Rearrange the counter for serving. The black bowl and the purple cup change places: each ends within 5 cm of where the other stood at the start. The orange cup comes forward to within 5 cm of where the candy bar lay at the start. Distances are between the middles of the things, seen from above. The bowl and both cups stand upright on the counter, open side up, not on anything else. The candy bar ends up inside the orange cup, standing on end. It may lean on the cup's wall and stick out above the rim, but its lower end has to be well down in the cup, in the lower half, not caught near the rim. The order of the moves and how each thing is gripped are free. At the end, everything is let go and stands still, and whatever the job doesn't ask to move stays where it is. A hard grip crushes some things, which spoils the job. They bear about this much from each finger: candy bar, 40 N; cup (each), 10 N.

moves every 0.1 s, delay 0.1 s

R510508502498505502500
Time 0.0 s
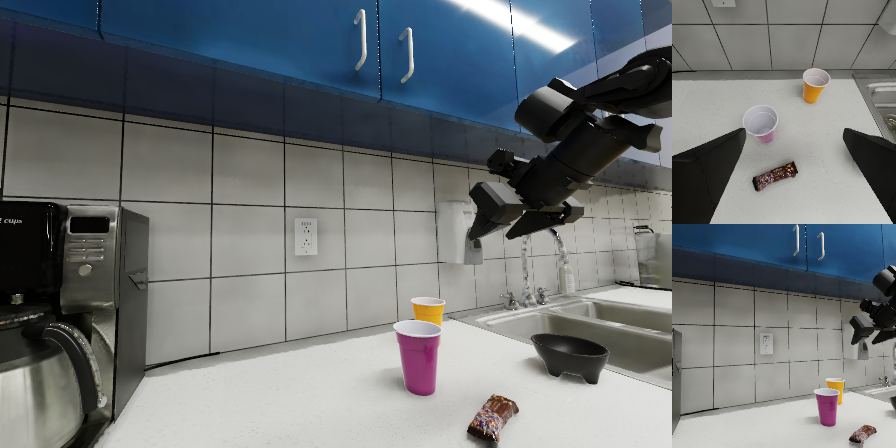C496 R565499360472560575593499536087

R520517504496509503500
R534528506495516506500
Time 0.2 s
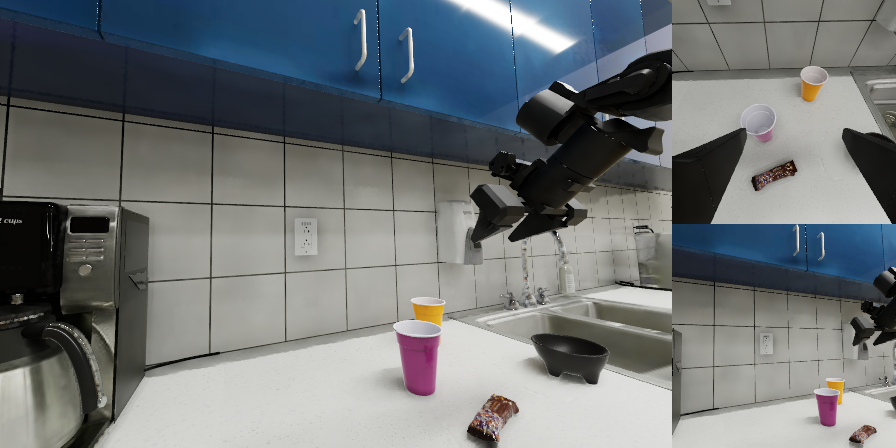C496 R567501361474561575595501532086

R543533506494521508500
R550538508493525509500
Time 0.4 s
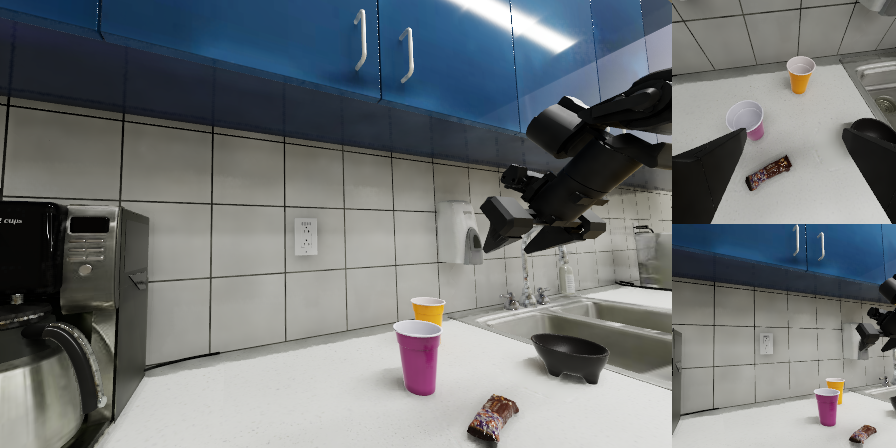C496 R575507362480563575598506520086

R553539508493526510500
R554541508494526510500
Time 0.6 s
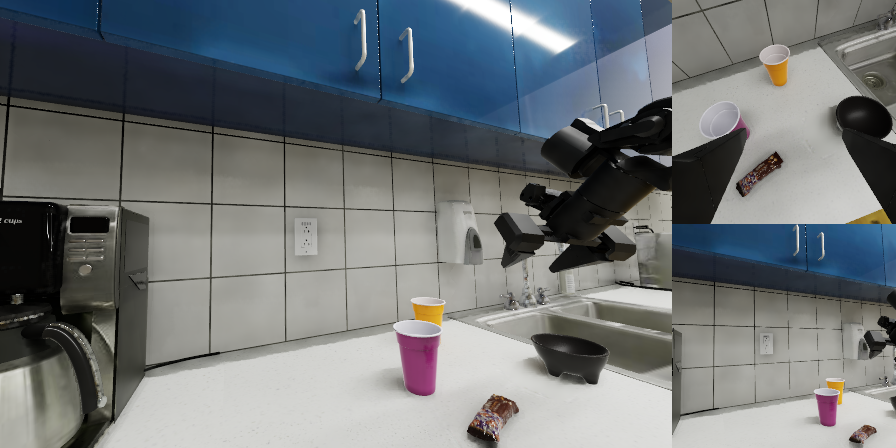C496 R585515363489566575599513502086

R553541508495526510500
R553541508495526510500
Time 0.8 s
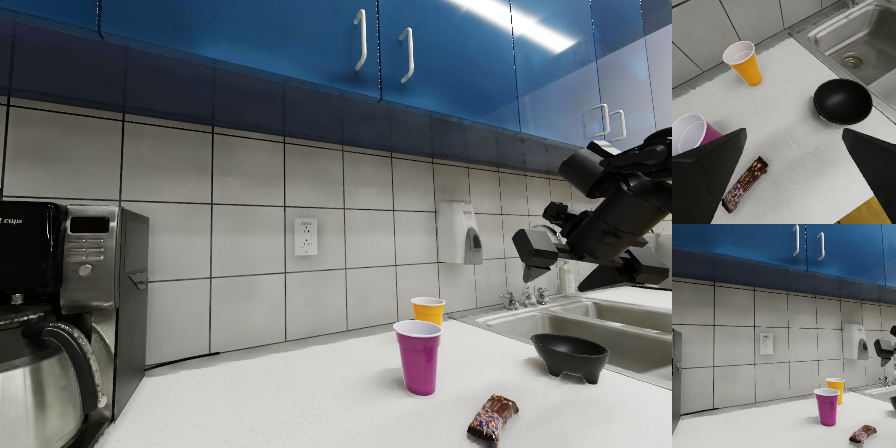C496 R596523365499568573597520483086

R554541508496526511500
R552539507497525511500
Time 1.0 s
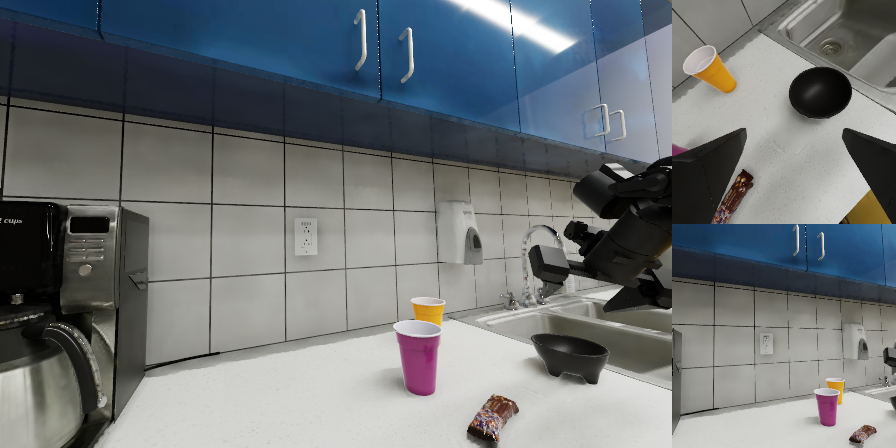C496 R607531366507571570590525465086

R551539507497524510500
R542532506498519508500
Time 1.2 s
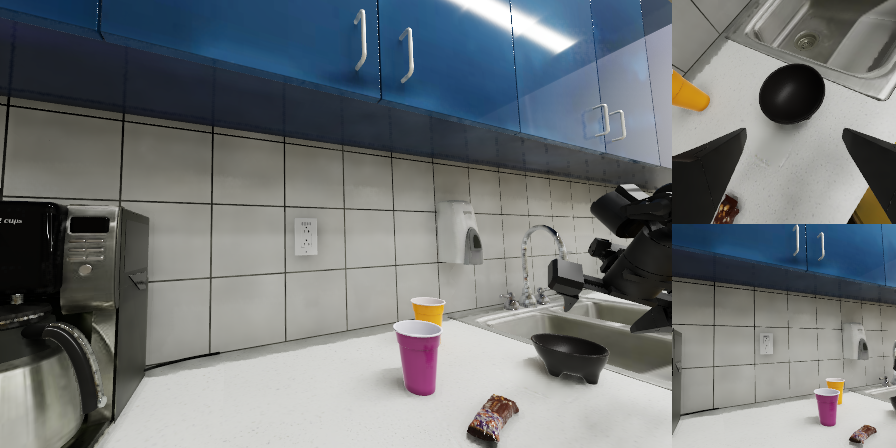C496 R618539367514573567581531449086

R534526505498515507500
R516514503499508504500
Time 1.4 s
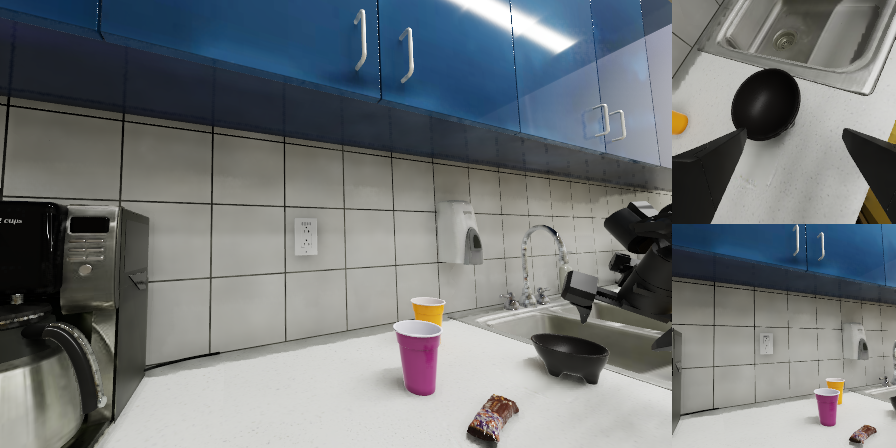C496 R627546369519575563570535437086

R505505501500503501500
hold
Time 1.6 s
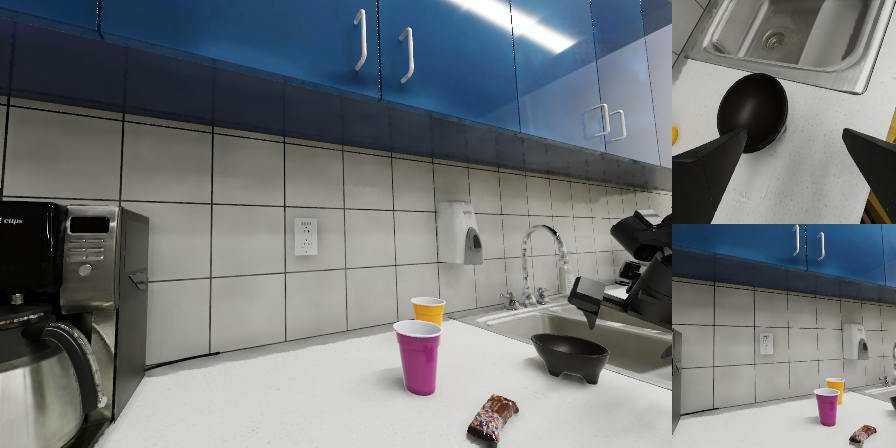C496 R628547369519576562568535436086

hold
hold
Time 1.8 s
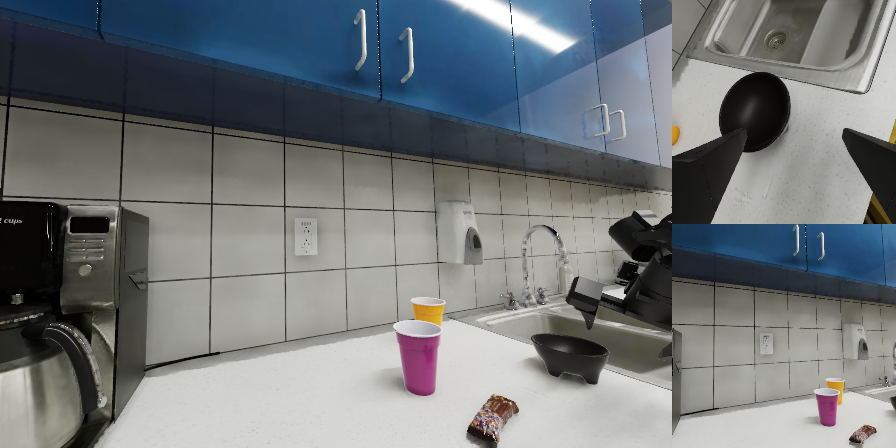C496 R628547369519576562568536436086

hold
R504508511500500500460
R506515522500500500460
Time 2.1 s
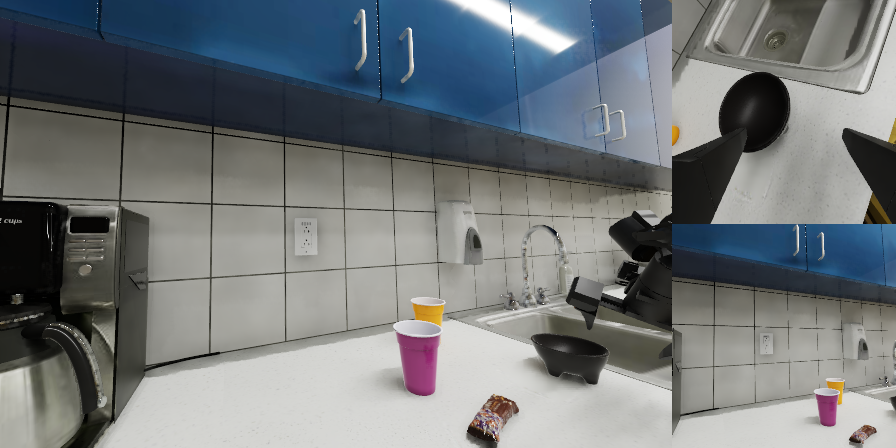C496 R628548370519576562568536436079

R507523526500500500471
R508526525500500500493
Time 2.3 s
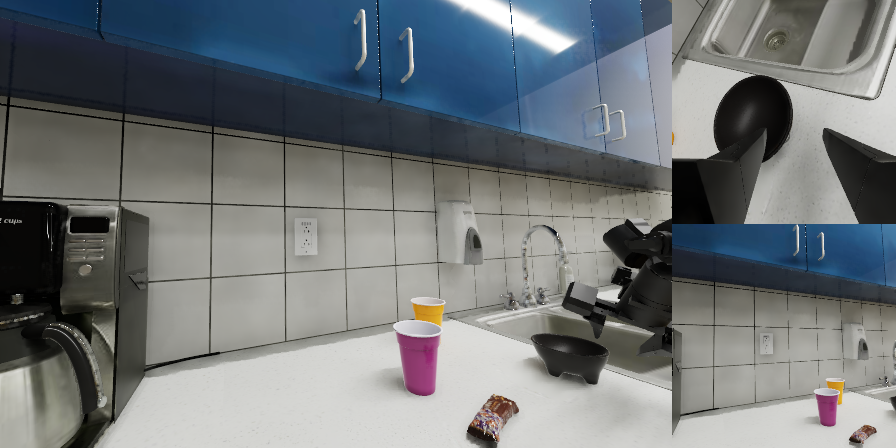C496 R630552374519576562568535436042

R506522520500500500509
R505516515
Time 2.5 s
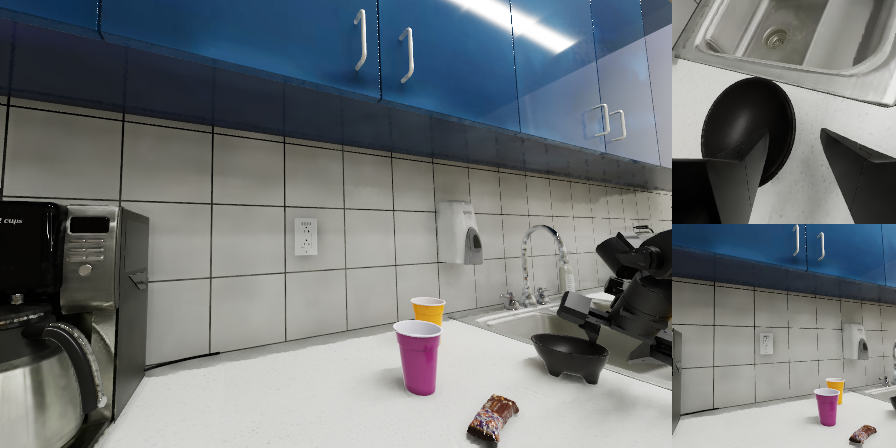C496 R631557379519576562568535436044

R502508508
R501502503
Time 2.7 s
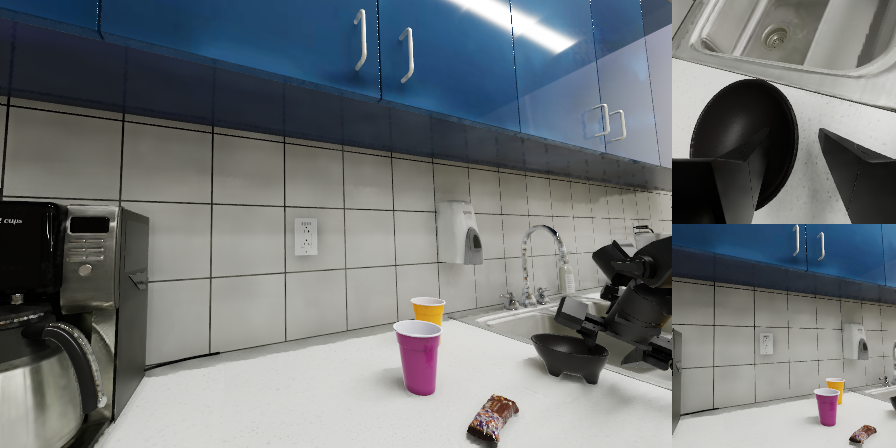C496 R632560381519576562568535436042

hold
hold
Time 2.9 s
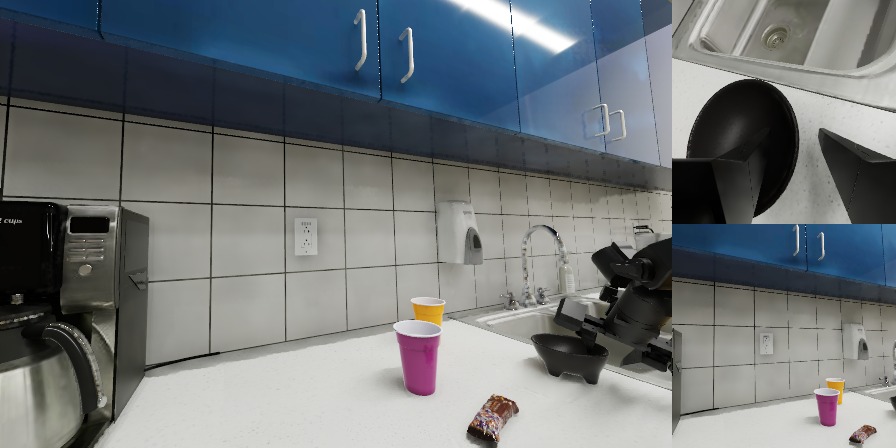C496 R632560382519576562568535436042

R500500500500500500463
R500500500500500500463
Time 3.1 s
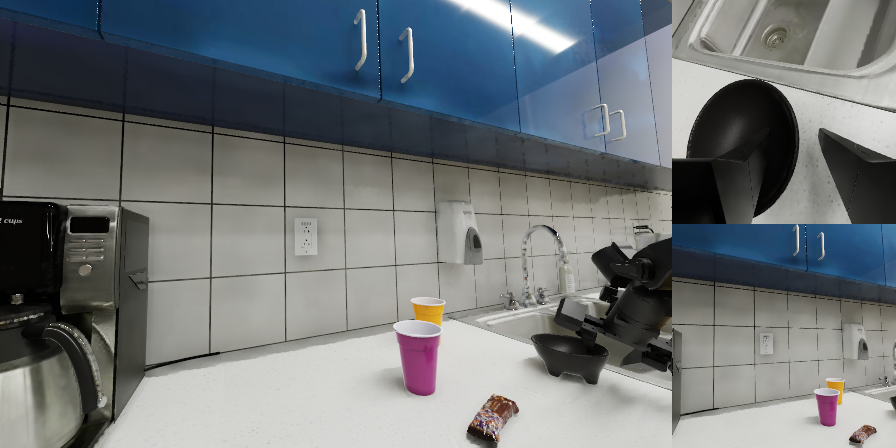C496 R632560382519576562568535436035

R500500500500500500478
hold
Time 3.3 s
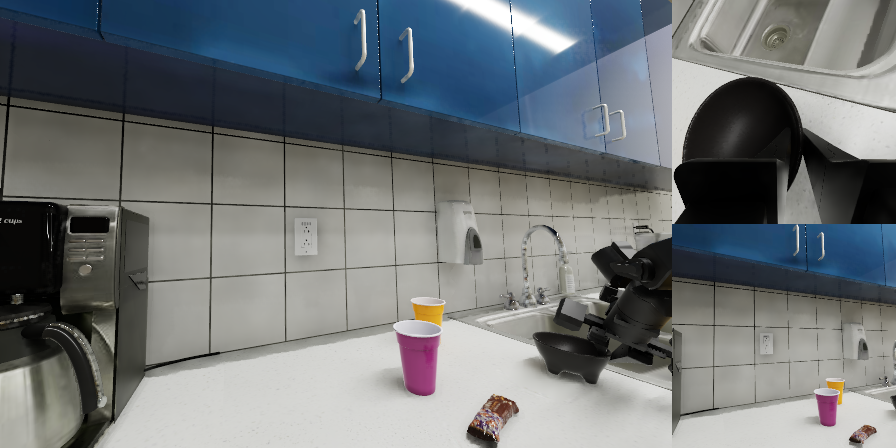C496 R632560382519576562568535436007

hold
hold
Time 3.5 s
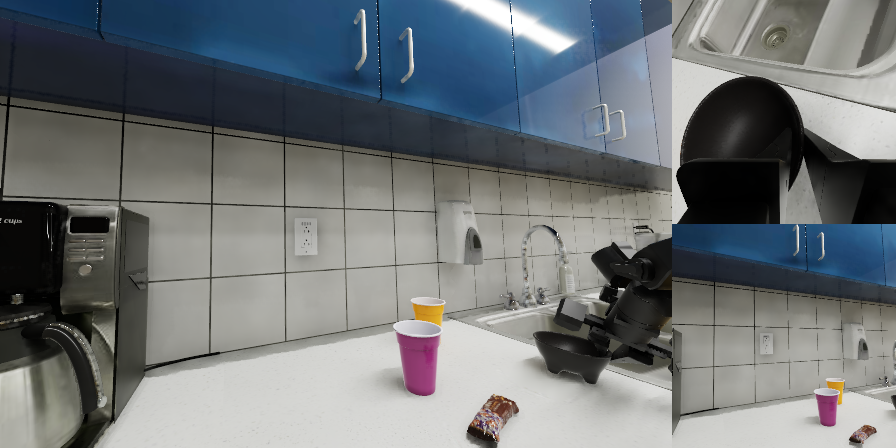C496 R632560382519576562568535436007

hold
R500489500
R500478499
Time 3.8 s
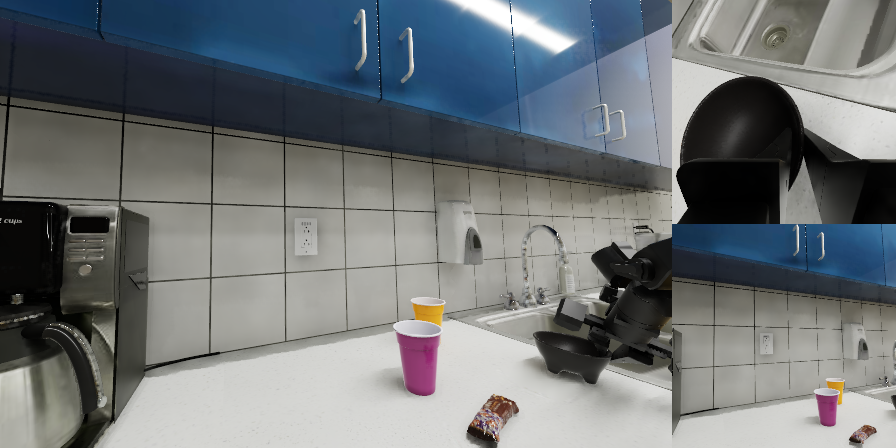C496 R632560381519576562568535436007

R500482500
R500492500
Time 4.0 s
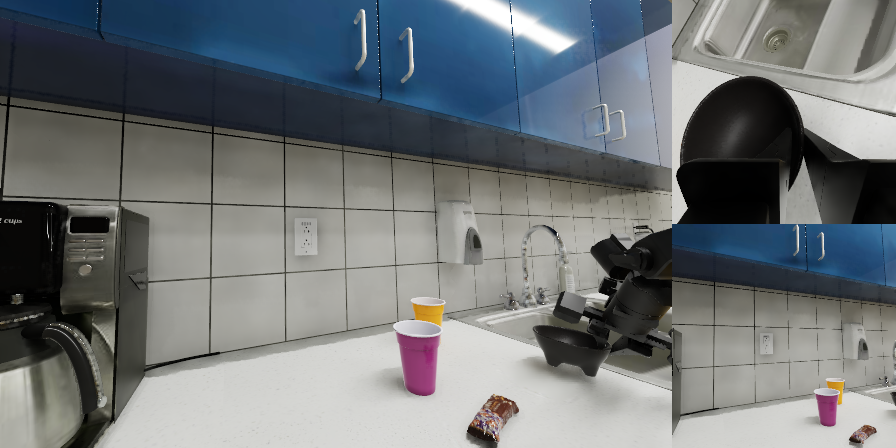C496 R632556381519576562568535436007

hold
hold
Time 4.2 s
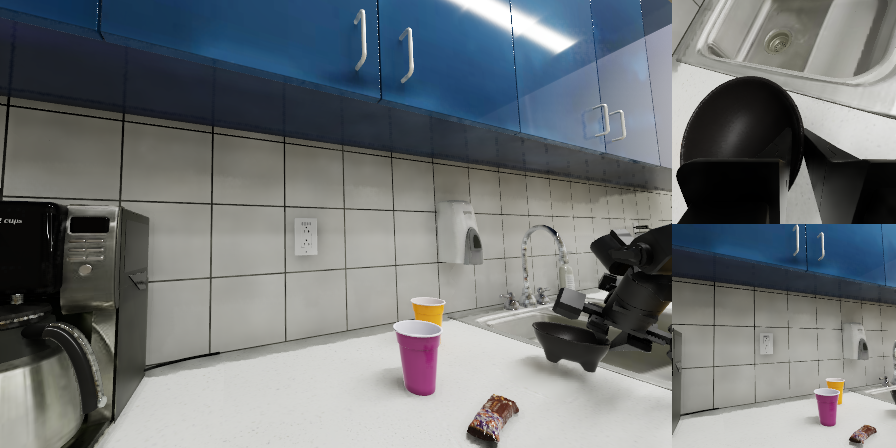C496 R632555381519576562568535436007

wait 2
R485500505500496500500
R471500509500493500500
R450499515501487500500
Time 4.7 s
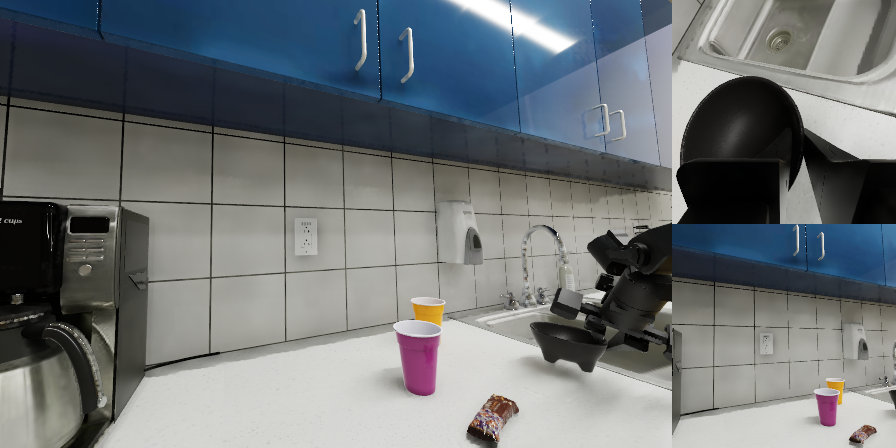C496 R629555382518576563570535438007

R439500518500484500500
R431500520500482500500
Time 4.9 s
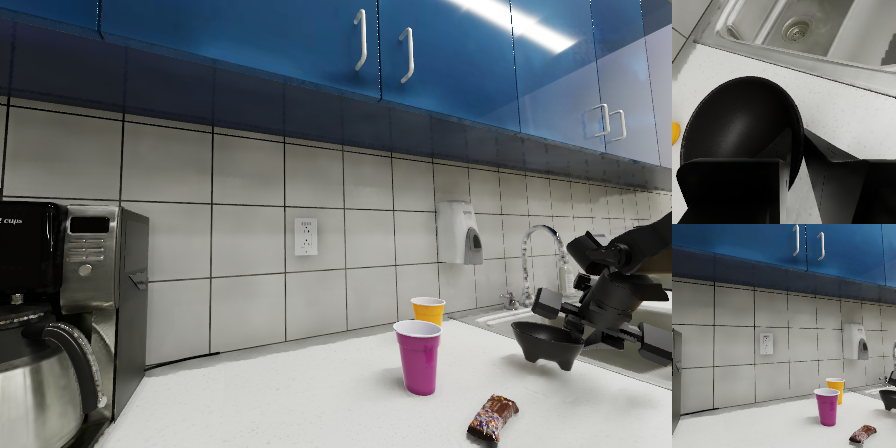C496 R618555385512576564576535445007

R429499520500482500500
R439505517500485500500
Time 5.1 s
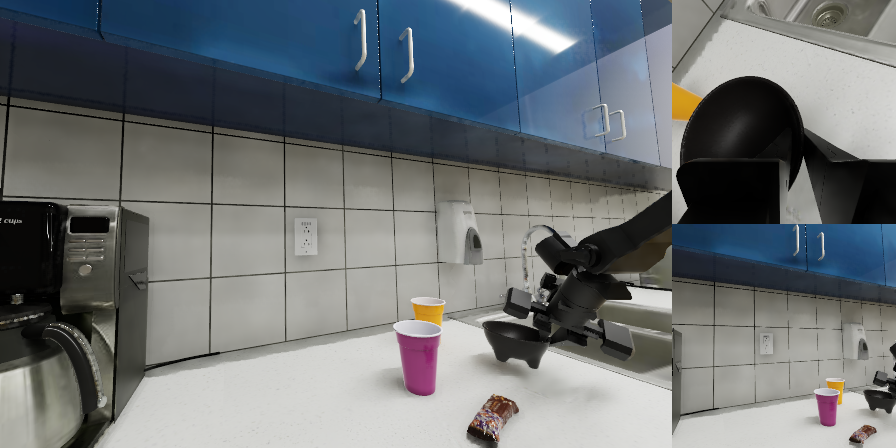C496 R604555390504576565582535455007

R451509514500489500500
R475514508500494500500
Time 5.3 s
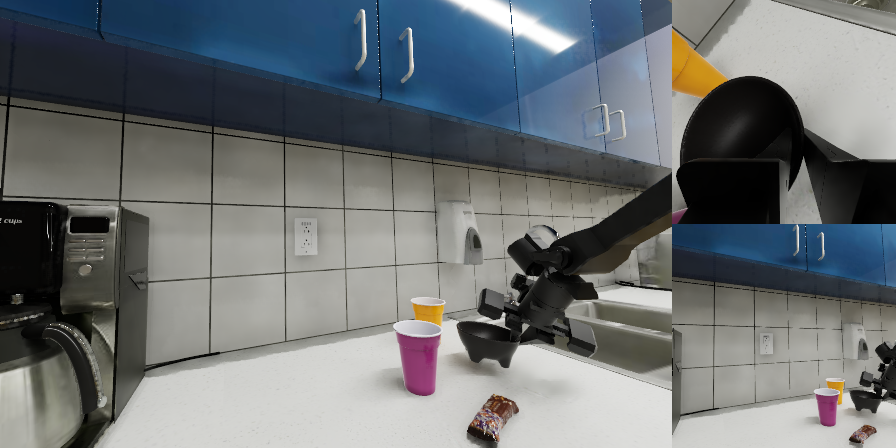C496 R592556393497576565586535463007

R490514504
R500509501
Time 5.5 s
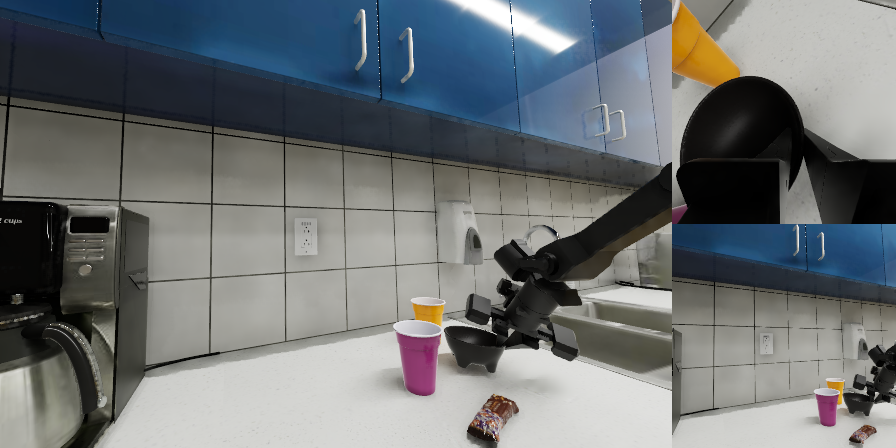C496 R588559394494576565587535467007

R500503500
hold
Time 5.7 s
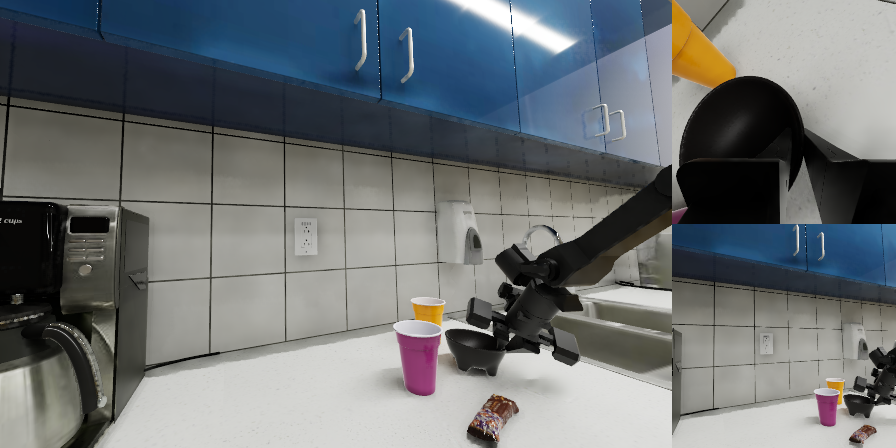C496 R588560395495576565587535466007

hold
hold
R500500499500500500540
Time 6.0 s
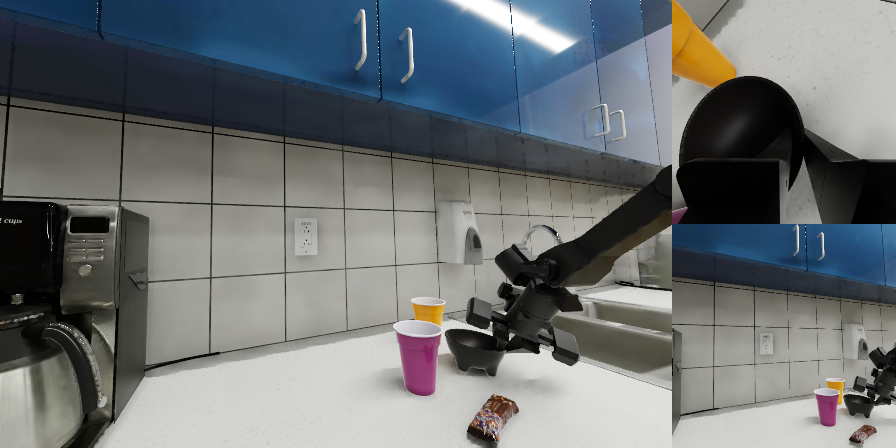C496 R588560394494576565587535467007

R500499499500500500540
R500490491500500500540
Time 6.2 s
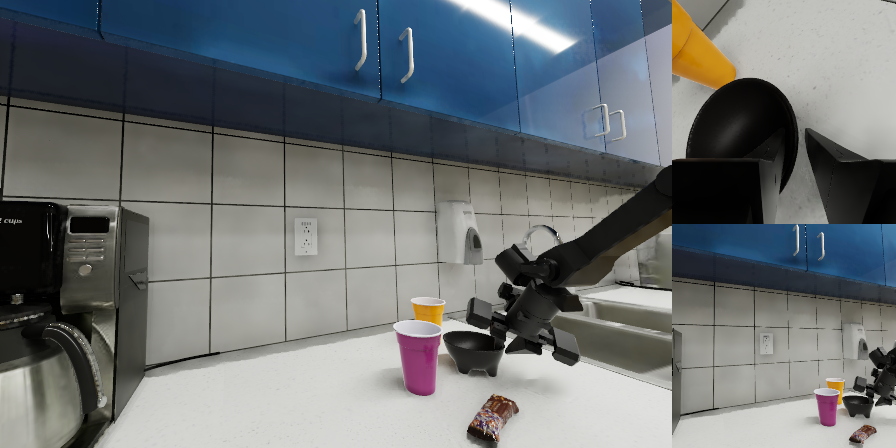C496 R588560394494576565587535467028

R501480482500500500540
R484478469507490496531
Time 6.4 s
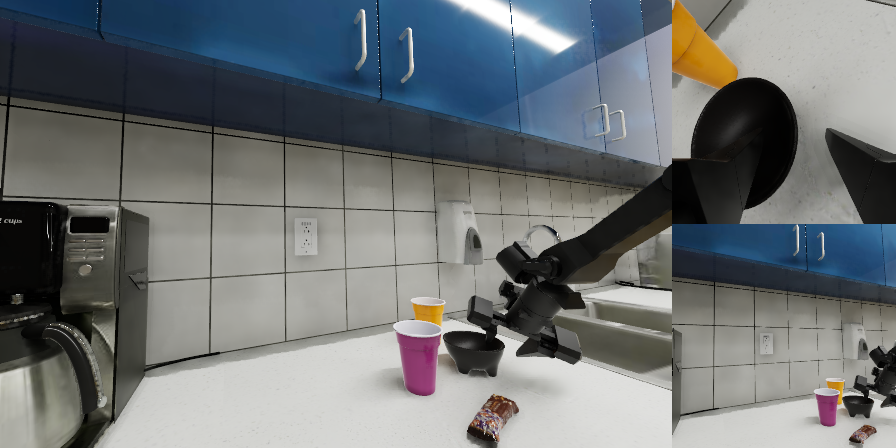C496 R588558392494576565587535467063

R467480462514481492516
R449489460521471488500
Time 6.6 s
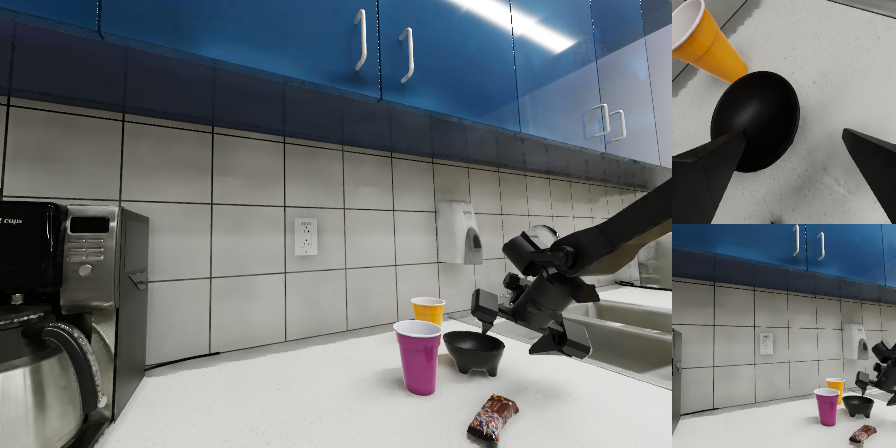C496 R584553386491572569591534476086

R442493461525468486500
R441496462527468487500
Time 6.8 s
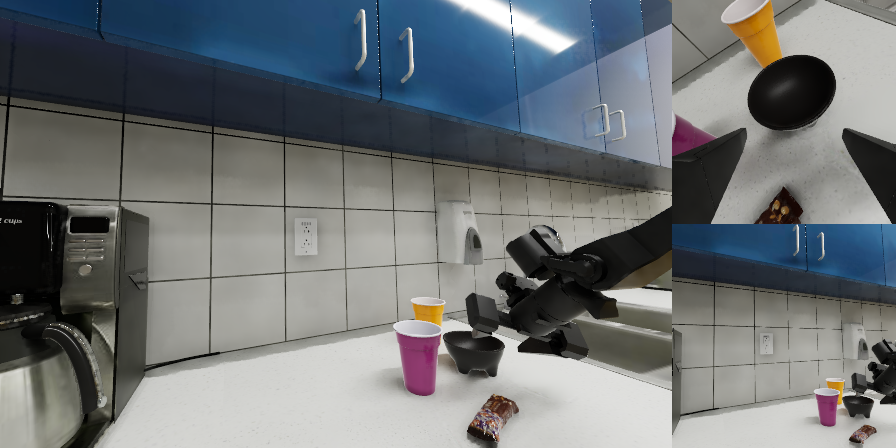C496 R573550378482562577596528500086

R441495462528469488500
R452496469524476491500
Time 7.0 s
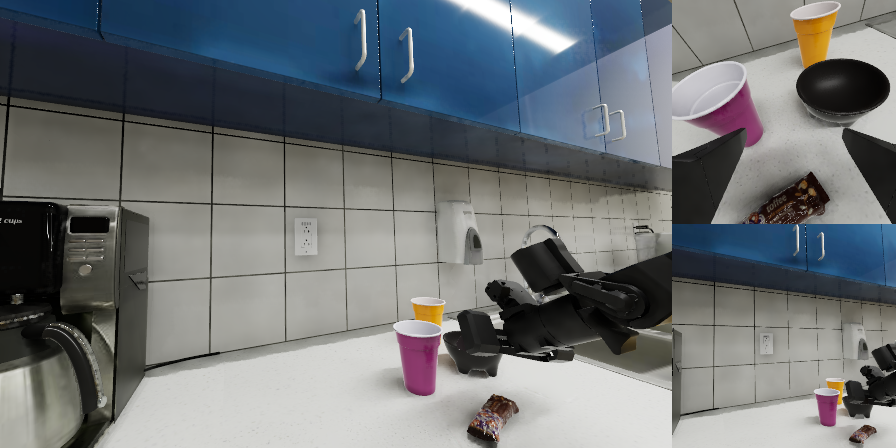C496 R558549369465545582594514532086

R461497475520482493500
R481498487511491496500
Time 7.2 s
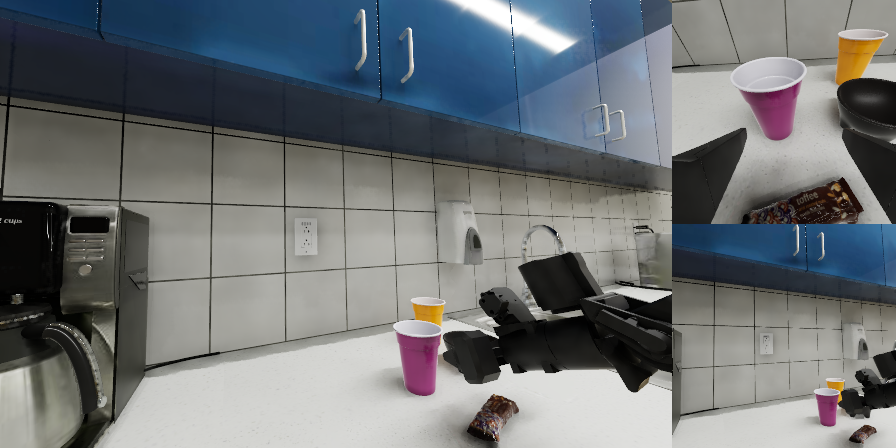C496 R551548364457537582589505545086

R495501495503497499500
R501501500
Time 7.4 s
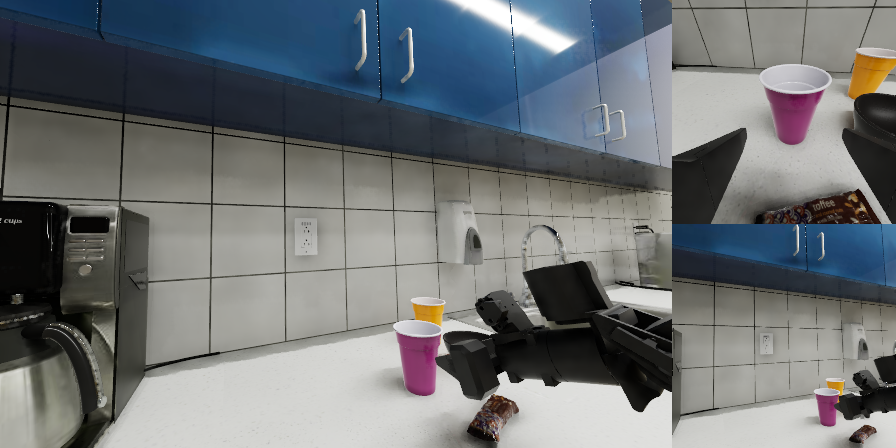C496 R548548362453532582587500550086

hold
hold
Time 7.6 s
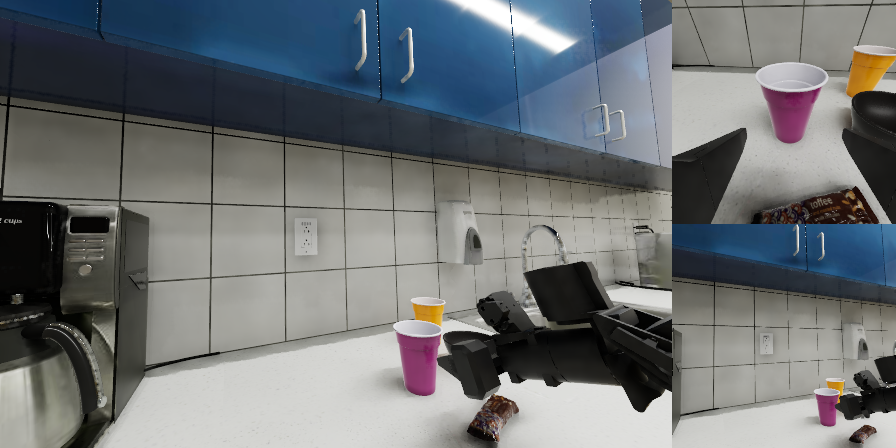C496 R548548362453533582587501549086

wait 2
R496504509
R490507518
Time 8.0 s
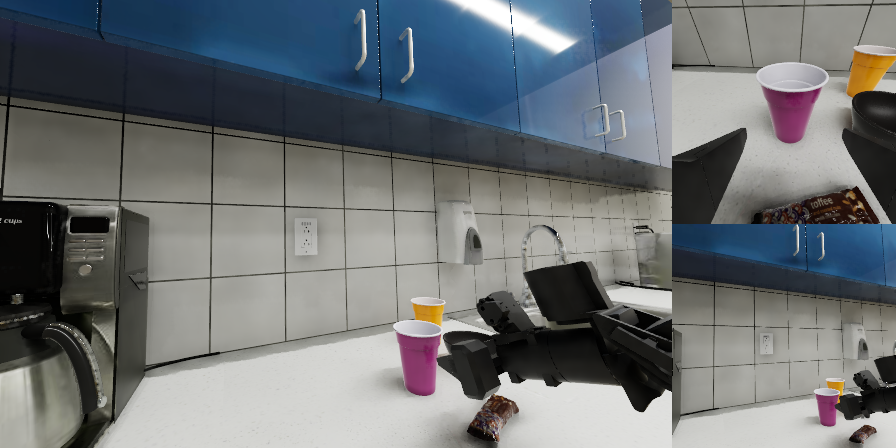C496 R548548363453533582587501549086

R485509527
R482511532
